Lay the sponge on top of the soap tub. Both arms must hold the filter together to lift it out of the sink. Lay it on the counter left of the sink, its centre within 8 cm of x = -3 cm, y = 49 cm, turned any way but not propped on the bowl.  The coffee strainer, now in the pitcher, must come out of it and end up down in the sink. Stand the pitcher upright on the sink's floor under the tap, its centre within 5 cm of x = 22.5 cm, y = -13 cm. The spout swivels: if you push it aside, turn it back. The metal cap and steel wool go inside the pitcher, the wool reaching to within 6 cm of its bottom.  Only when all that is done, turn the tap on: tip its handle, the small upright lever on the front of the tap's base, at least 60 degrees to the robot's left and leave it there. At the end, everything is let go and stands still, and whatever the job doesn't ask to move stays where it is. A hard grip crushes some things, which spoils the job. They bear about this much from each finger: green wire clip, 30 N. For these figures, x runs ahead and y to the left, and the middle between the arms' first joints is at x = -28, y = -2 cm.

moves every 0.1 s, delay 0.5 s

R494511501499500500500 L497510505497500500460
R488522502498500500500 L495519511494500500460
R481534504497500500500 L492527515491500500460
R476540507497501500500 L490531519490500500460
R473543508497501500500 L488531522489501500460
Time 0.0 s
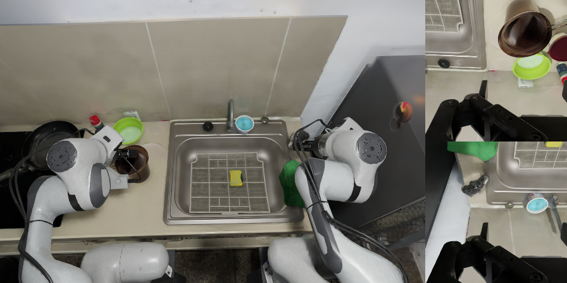C560 R583704361497586551400498497087e573662209 L417708354501589546400502497088e434663205

R478532507 L489521519492501501460
R478532507498501501500 L489518519492501501460
R477533508497501501500 L489517520492501501461
R475538508497501501500 L488520521491501501470
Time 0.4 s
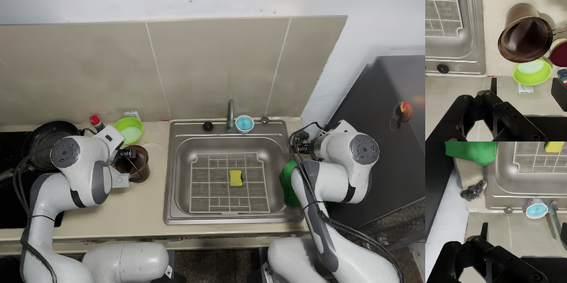C560 R581710360497588548400498497087e573662210 L417712355501591542400502497062e434660209

R479531507 L490515518493502501480
R478533507497501501500 L490517520492502501488
R477535508497501501500 L490518521492502501500
R474539508497501501500 L489521522491502501500
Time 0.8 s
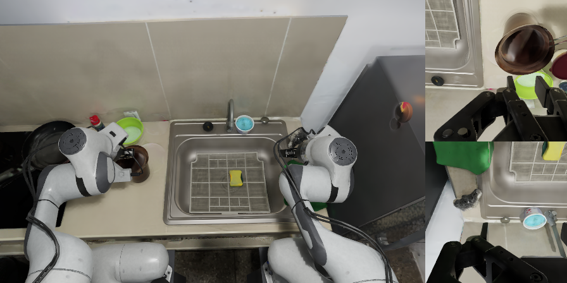C560 R575721362498589545400499497087e574658213 L416721359501594534400502496026e433651218

R478532507 L491516520493502501500
R478534507497501501500 L490518521492502501500
R477535507497501501500 L490519521492502501500
R474540508496501501500 L489522522491502501500
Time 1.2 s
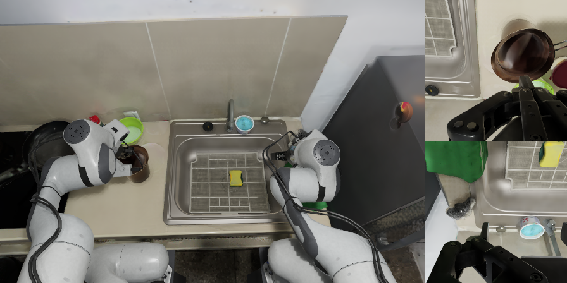C560 R570731363498590543400499497087e574654219 L414727362501596527400502496001e432645227

R478533506497501501500 L490517520493501501500
R477535507497501501500 L490519521492501501500
R476537508497502501500 L490520522492502501500
R473541508496502501500 L490522523491502501500
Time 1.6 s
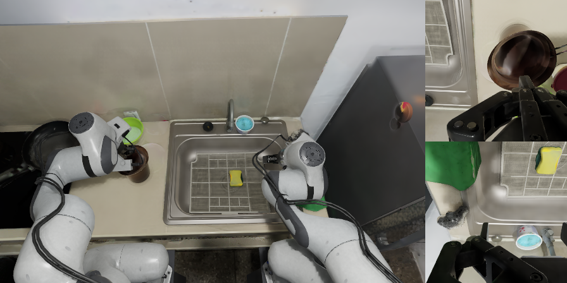C560 R564741364499592540400500497087e574648227 L412734365501598519400502496001e431640238

R477534506496501501500 L491518520493502501500
R477536507496501501500 L492517519493502501500
R477536509496501501500 L492515518493502500500
R474540511496502501500 L492515518493502500500
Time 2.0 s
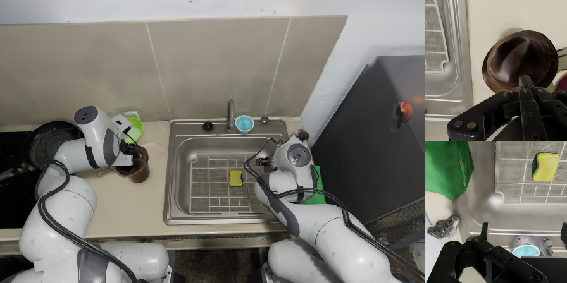C560 R559751366499593537400500497087e573642238 L410740369501599512400501496001e430637249

R481532511497502501500 L494511515495501500500
R481535512497502500500 L496506511496501500500
R481537513497501500500 L498501508
R478541513496501500500 L499497506
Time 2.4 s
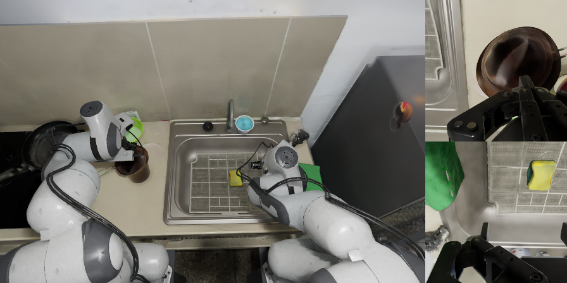C560 R553762366499594534400500497087e570637251 L408746372500600504400500497001e429635260

R481534512497501501500 L500495504
R479535512496502502500 L500495503
R477537513496502503500 L500496502
R474541513496502503500e544519587 L500498502
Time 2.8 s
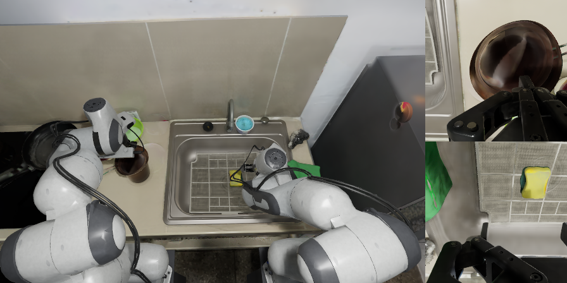C560 R547772367499595531400500498087e567635265 L407751375499600500400499497001e429635268

R477534513497502504500e543518575
R476538514496503503500e542524578
R478541515496503502500e535529575
R479540515496503501500
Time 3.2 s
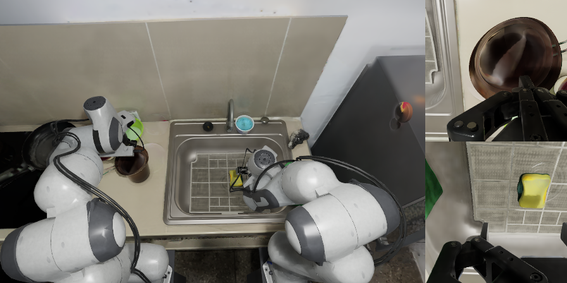C560 R542782368502596528400503497087e565636281 L407750376499600500400499498001e429635269

R480536513496503501500
R483529511497502500500
R486523510
R490518509
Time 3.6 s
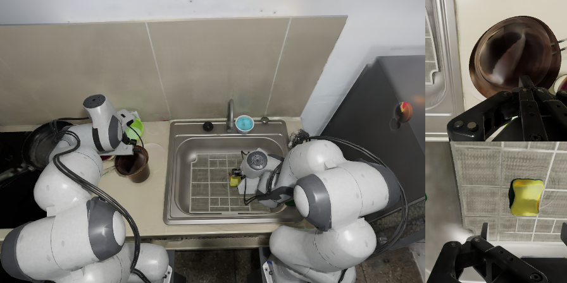C560 R537790369500597525400501497087e572639297 L406750377499600499400499498001e428635270

R493514508
R495512508
R496510508
R496510507500501498500
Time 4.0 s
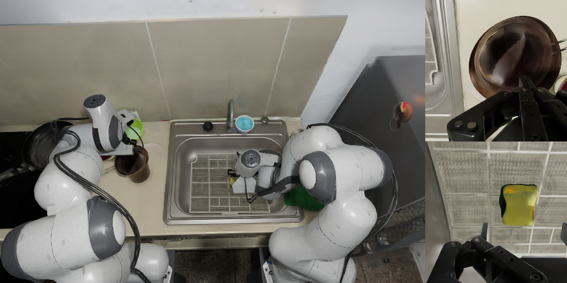C560 R531800371499598521400499499087e579646312 L406750377499600499400499498001e428635270

R496510507
R497507506
R499505506
R500503506
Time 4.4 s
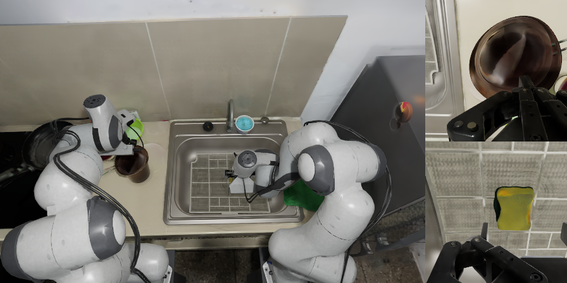C560 R529804371499598520400499499087e579650318 L407750377499600499400499498001e428635270

R501502506
R502501505
R502501505
R501500504
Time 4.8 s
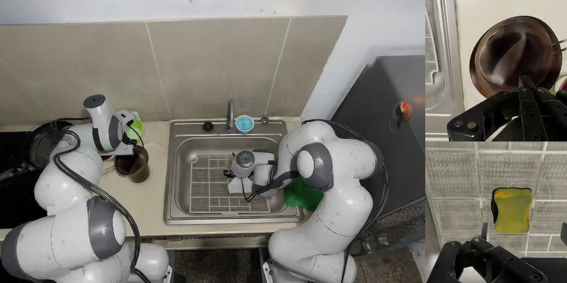C560 R528806372499598519400499499087e580652320 L407750377500600499400500498001e428635270

R500500503
hold
hold
hold
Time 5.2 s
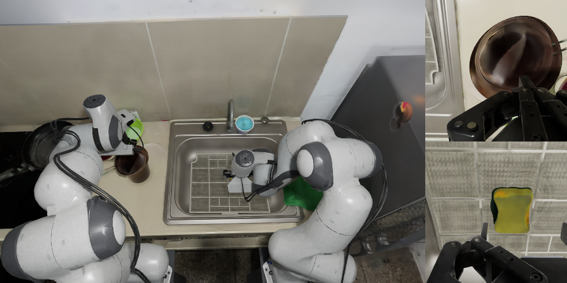C560 R528807372499598519400499499087e580652321 L407750377500600499400500498001e428635270

hold
hold
hold
hold
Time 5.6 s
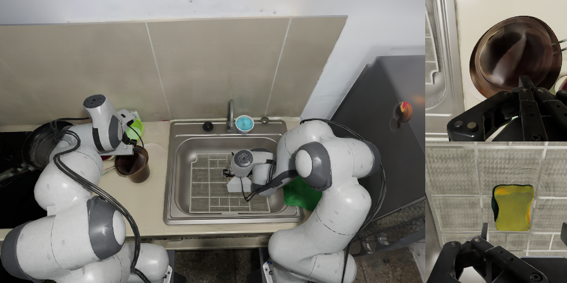C560 R528807373500598520400501500087e579652321 L407750377500600499400500498001e428635270

R501511503 L501513497
R502522506500499501500 L502526496
R502531508 L502540495
R501537509 L501551496
R498540510 L500558497
R496531508499499501500 L499547498
R495530508 L501546505
R495530508 L503545511
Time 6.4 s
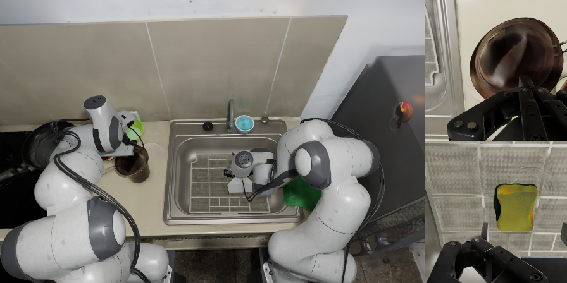C560 R529809374501598521400501499087e579654323 L407752376500600499400500498001e428635271

R495525508 L503539513
R495526507 L508530521
R495527507 L512520530
R496520506 L515510540
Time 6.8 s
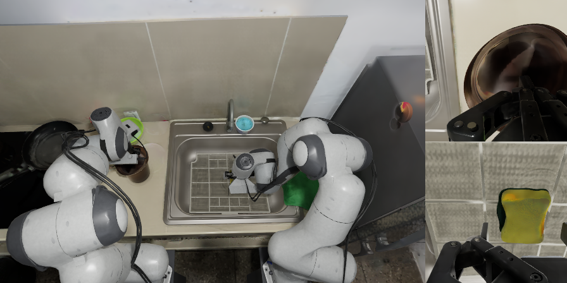C560 R530819376500598520400501498087e581662331 L407765374500600498400500498001e428636277

R496513504 L517505547
R496506502 L519505551
R497502502 L520507551
R498500501 L516508539
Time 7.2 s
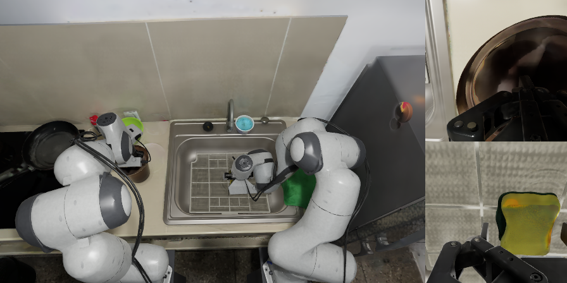C560 R530826378500598520400501497087e582668336 L409774377500600499400500498001e429637286

R498499501500500500460 L516509540
R499499500500500500460 L517509541498498500500
R500499499499500500460 L514508535498498500500
R500500499499500500460 L515508535498498500500
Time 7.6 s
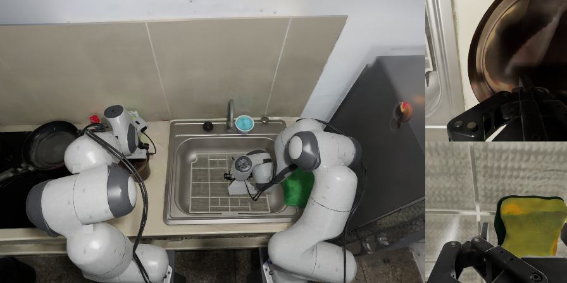C560 R530831379500598520400500498087e582673339 L413774388500600501400500500001e430639293

R502501498499501500460 L514508533498497500500
R504502497499501499460 L514508531498497500500
R505503497499501499460 L513508528498497500500
R505503497499501499460 L512508524
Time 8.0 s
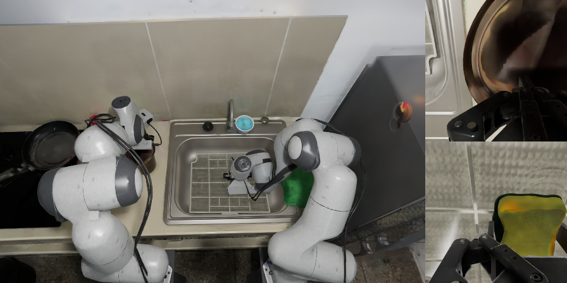C560 R529830379499598521400500497070e582673339 L418774398500600501400500500001e432642300

R505503497499501499460 L510508521
R505503497 L509508518
R505503496 L508508516
R505503497 L508508514
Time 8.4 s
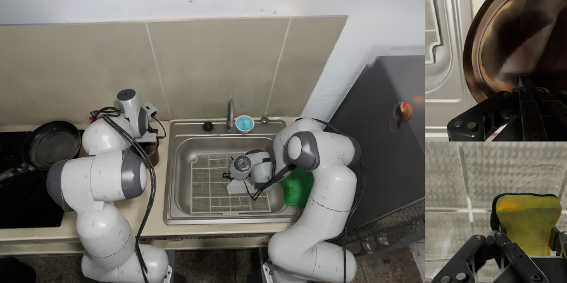C560 R528830380499598521400499497049e582672339 L421774406500600501400500500001e433645306

R505503496 L508508514
R505503496 L508508513
R505503496 L507508510
R505503496 L506508508
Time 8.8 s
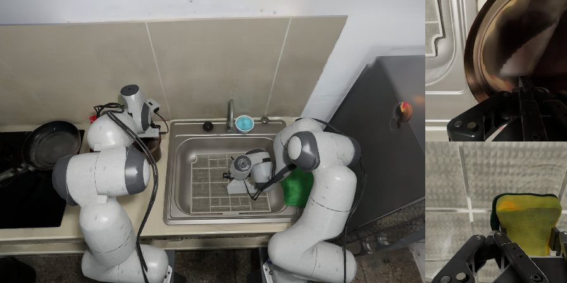C560 R528830380499598521400499497049e582672339 L423774411500600500400500500001e433647310

R505503496 L505508506
R505503496 L505508504
R505503497 L505508504
R505503496 L505508503
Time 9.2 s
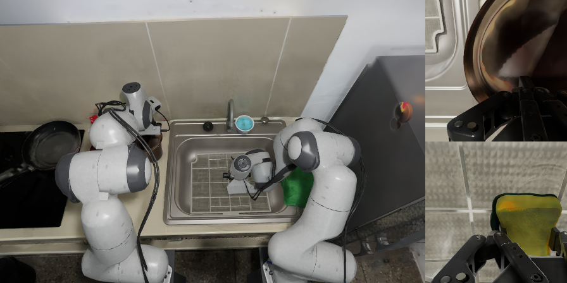C560 R528830380499598521400499497049e582672339 L424774414500600500400500500001e434648311

R505503497 L504508503
R505503496 L502507502
R505503496 L501507500
R505503496 L499507498
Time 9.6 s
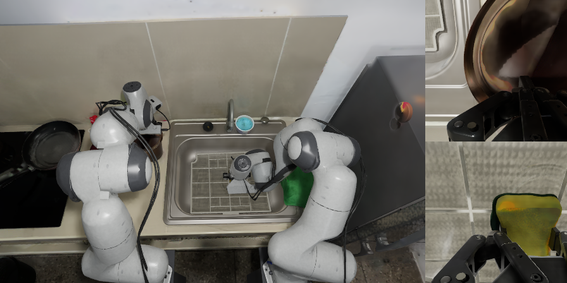C560 R528830380499598521400499497049e582672339 L424774415500600500400500500001e434648312

R505503496 L498506497
R505503496 L498506496
R505503496 L498504497
R505503496 L498500497
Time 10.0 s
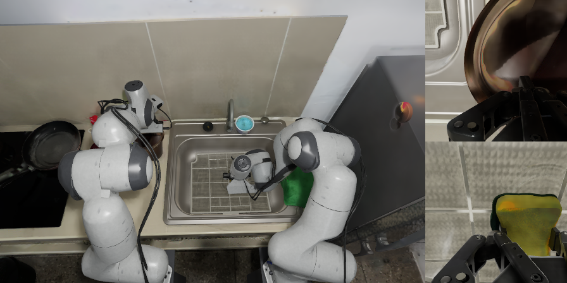C560 R528830380499598521400499497049e582672339 L426775416500600500400500498001e434649313

R505503496 L498500497
R505503496 L498500497
R505503496 L498500497
R505503496 L498500497
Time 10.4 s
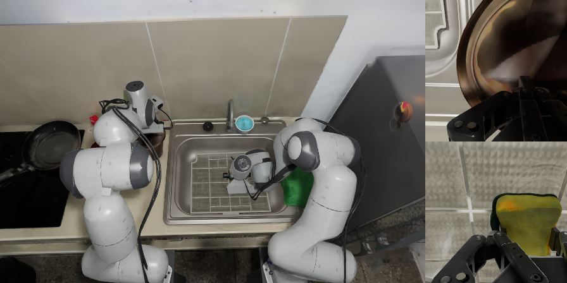C560 R528830380499598521400499497049e582672339 L426776416500600499400500498001e434650314

R505503496 L498500497
R505503496 L498500497
R505503496 L499500497
R505503496 L499500497
R505503496 L499500497
R506492498 L496489491
R507482499 L494479484
R510461502 L491456478
R510441505 L490435475
R510423508 L491416476
R507433505502497501490 L494428482
R508431502502496501490 L494427482
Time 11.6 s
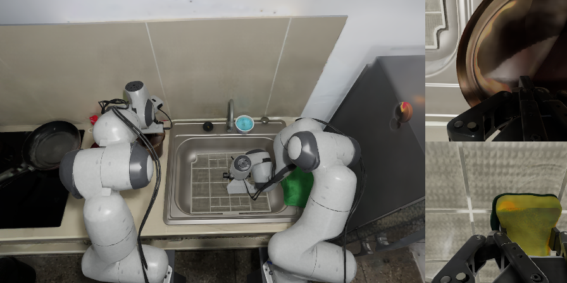C560 R528830380499598520400499499049e582672339 L425776416500600499400500497001e434649313

R509431499501496501490 L495439484
R508425500501496501490 L495445485
R508437501502496501490 L497460490
R510453499503496499490 L498473494
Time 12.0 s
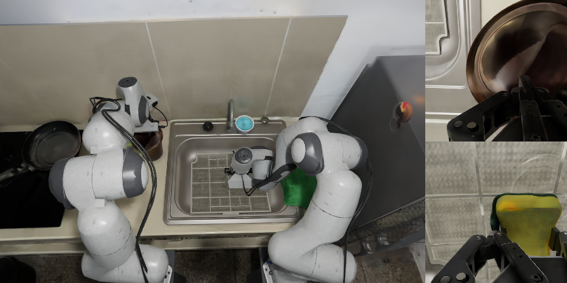C560 R530819382501598518400501501049e582664333 L422764410501600497400500497001e433644306

R509469496503496498490 L499483498
R506479495502496499490 L499489499
R503482497501497499490 L499491500
R503482500501497500490 L500492500
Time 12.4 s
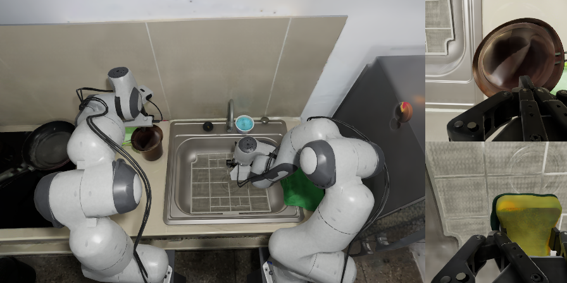C560 R531802385499598518400499501049e582653321 L421748406501600498400501497001e432640295

R503484501502497500490 L500494500
R503486501502497499490e492491484 L500496501
R503489500502497499490e492492486
R501490500502497499490
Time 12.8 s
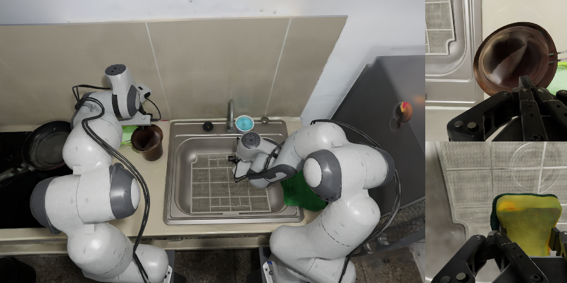C560 R533794384500598519400500500049e581646312 L421744405501600498400500498001e432639292

R500490501503497499490
R499491502503497499490
R499492502502497500490
R498494501
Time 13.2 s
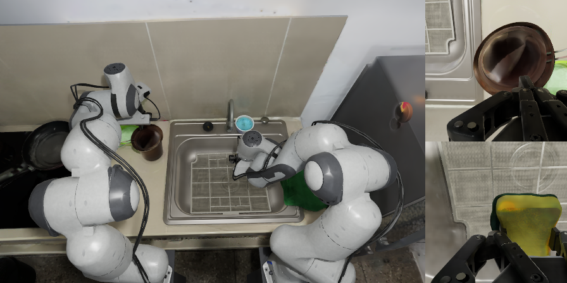C560 R534792384499598518400499501049e581645310 L420742404500600499400500498001e431638291

R499496500
R498499499
R499500499
hold
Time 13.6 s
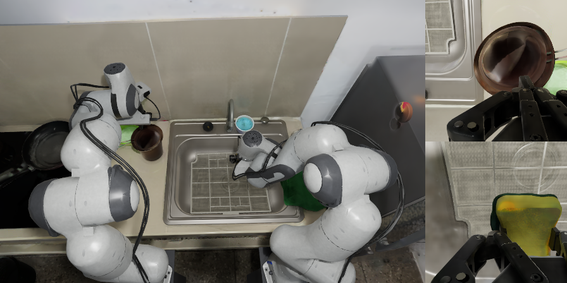C560 R534791384500598519400500499049e580644309 L420742404500600499400500498001e431638291

hold
hold
hold
R504497508500497500490 L506504492
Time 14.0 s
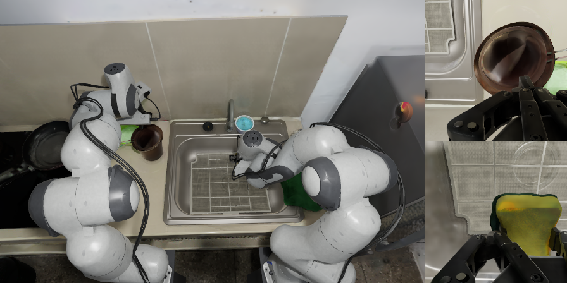C560 R534789384500598520400500497049e579643307 L420742404500600499400500498001e431638291

R508493515500493500490 L511507483
R513487524500488500490 L518511470
R516483532500486500490 L522512460
R518482534500485500490 L524511456
R518483535500484500490 L526510453504501500500
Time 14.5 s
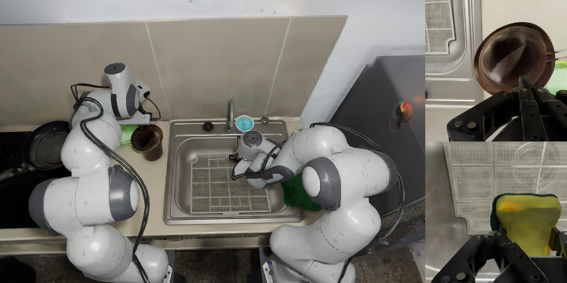C560 R534789384499598520400500497049e579643307 L421742404500600499400500498001e432638291

R516484534499483500490 L527511452504501500500
R515485534498483500490 L527511452504501500500
R512485537497483500490 L529514455504500499500
R511485540497483501490 L530517458504500498500
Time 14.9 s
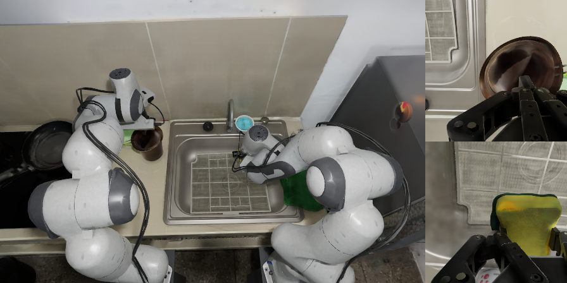C560 R538785390497598521401500486049e582643306 L424746398500600496400500498001e432638289

R509485542497484501490e528517520 L531519461504500498500
R503488546498487502490e525521526 L534522466504500497540
R497492549498489502490 L537524471504500496540
R494496550497491501490 L538526475504500496540
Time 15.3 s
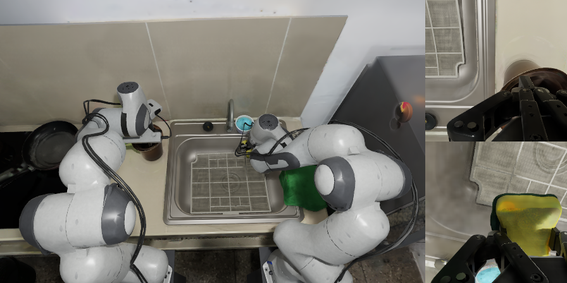C560 R545779399495598521405502470049e587644305 L432750386500600495400500498001e432636280

R488502551497494501490 L540528482504500495540
R484507553497497500490 L541529488504500494540
R483510553497498500490 L540530492503500493540
R484516550 L539533498503499493540
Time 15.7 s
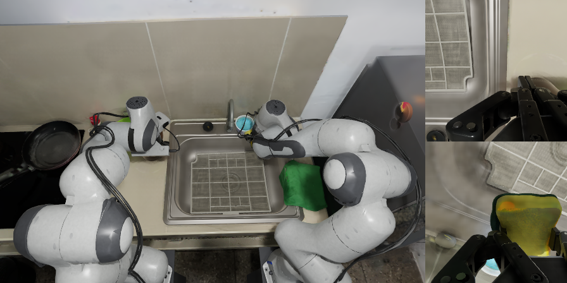C560 R549774410492598521410502456049e593647309 L440757376500600496400500499008e432635274

R486520548 L539536503502499493540
R489523545e490537542 L538537506502500494533
R493529536498500498490e490533536 L537539508502501494524
R496532526498500497490 L535540510502501494516
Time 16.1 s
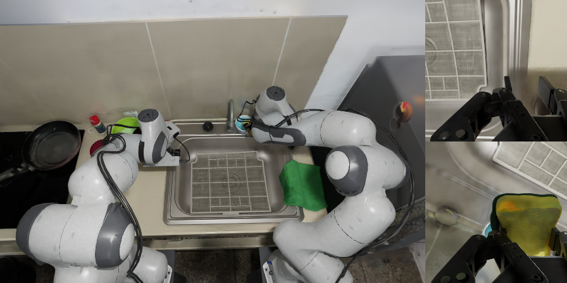C560 R546771423489597520413500451049e596653316 L450765371503600497400503500042e433635274

R498534518498500497490 L533540511502502494507
R501533512498500497490 L529543512502502494500
R503531510499501497490 L526545513502501495500
R503529508499501497490 L523547512502501496500
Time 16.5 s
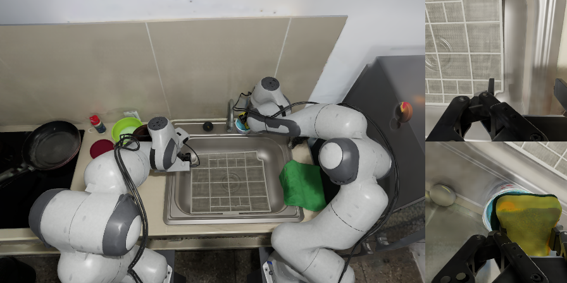C560 R542773435487597519413499450049e596660326 L461774370509600497400509500077e436636281

R502523508500501497490 L517549511502501497500
R501517507500501497490 L513551511502501497500
R501513507500501497490 L510550510502501497500
R501511507500501497490 L505546509502500498500
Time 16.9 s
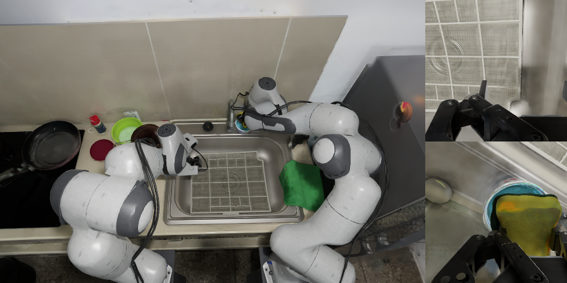C560 R540779439487598518414498449049e595666331 L471785371513599497401513500088e441639292

R502511507500502497490 L502542509
R502511506500502497523 L500528509502500498500
R501511505500502497523 L500516508503500498500
R500508503500501498523 L500506508503500498500
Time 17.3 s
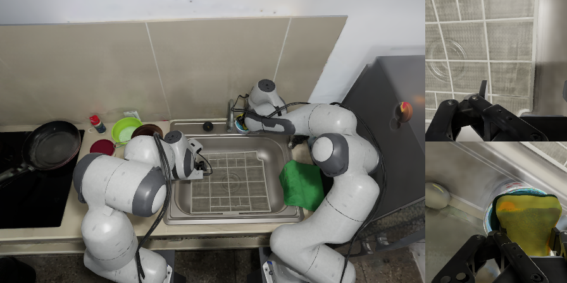C560 R541783439487598517414497449049e595668333 L476799371515599497401515501088e446645304

R500504502500501499517 L500500507503500498500
R501500501500501500508 L500497506503500498500
R502499500 L499497505503500499500
R502498499 L498498503
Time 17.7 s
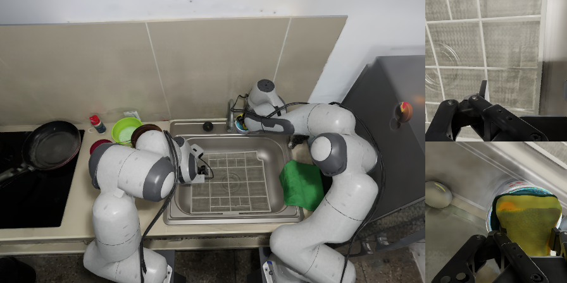C560 R541784440489598517414499449052e594669334 L477810372516599496401516501088e449651314

R501499498 L498499501
R501499497
R501499497
R501499497 L499500498
